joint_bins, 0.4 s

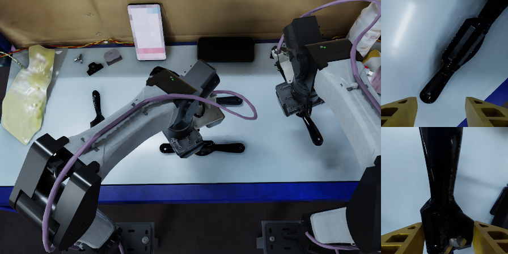R joints 9 88 67 -62 10 -11, 290 -212 110, 14 -16 -98, 32 -93 19, 41. L joints -38 95 65 -61 1 20, 219 56 70, -2 0 -100, -85 -53 2, 43. Camera -17 8 838, 33 3 -94, -1 -100 -4

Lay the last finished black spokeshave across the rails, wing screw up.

172 155 145 120 127 196 0 197 97 102 124 135 105 119
